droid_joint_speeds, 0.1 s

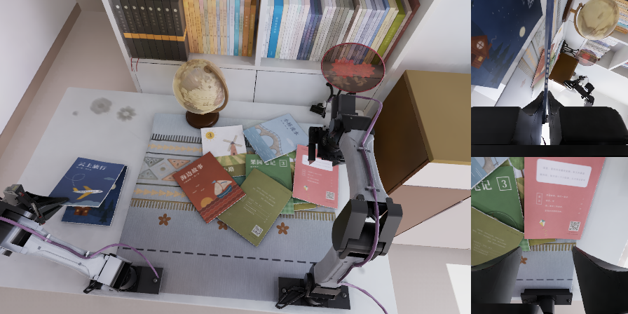R joints -2 101 93 -63 0 -1, 367 -292 175, 33 0 -95, -1 -100 0, 70. L joints 76 124 84 -91 59 32, 194 496 119, 76 -53 -39, 44 -3 90, 5. Camera -100 -35 966, 50 2 -87, 7 -100 2

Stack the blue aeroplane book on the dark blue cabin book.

[0.00, 0.00, 0.00, 0.00, 0.00, 0.00, 0.20, 0.00, -0.03, -0.03, 0.04, 0.01, -0.02, 1.00]
